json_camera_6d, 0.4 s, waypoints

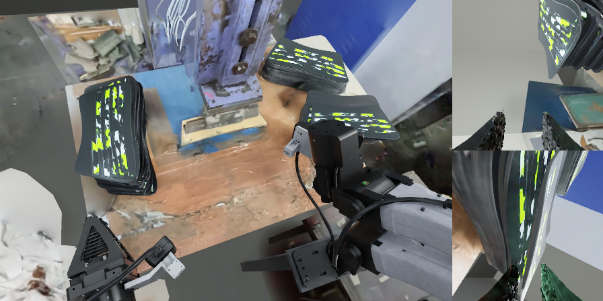R 256 -37 597, 42 -50 76, 8 -81 -58, 19. L -188 112 393, -39 -82 43, -7 49 87, 29. Camera 574, 14 -41 -90
{"right": {"position": [0.256, -0.037, 0.597], "rotation": [-0.904, -0.304, 0.301, 0.082, -0.813, -0.576], "gripper": 0.019}, "left": {"position": [-0.188, 0.112, 0.393], "rotation": [0.919, -0.310, 0.242, -0.065, 0.488, 0.870], "gripper": 0.029}}

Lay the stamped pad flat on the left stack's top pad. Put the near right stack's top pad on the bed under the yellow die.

{"right": {"position": [0.259, -0.049, 0.579], "rotation": [-0.904, -0.305, 0.301, 0.080, -0.811, -0.580], "gripper": 0.000}, "left": {"position": [-0.190, 0.111, 0.388], "rotation": [0.914, -0.289, 0.285, -0.112, 0.496, 0.861], "gripper": 0.030}}
